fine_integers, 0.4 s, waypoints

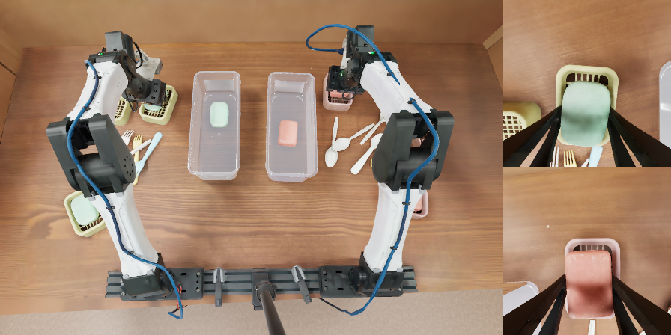R 560 -253 52, 42 -5 -91, -13 -99 -1, 56. L 523 311 48, 28 -7 -96, -20 -98 1, 59. Camera 63 26 786, 30 -1 -95, -1 -100 0
55974,-25286,5169,30432,-1999,6681,5635,52302,31102,4832,30537,-2997,4476,5938

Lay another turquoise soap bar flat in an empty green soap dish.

55634,-25570,4420,30337,-2287,6299,4294,52323,31294,4629,30558,-2817,4434,4260
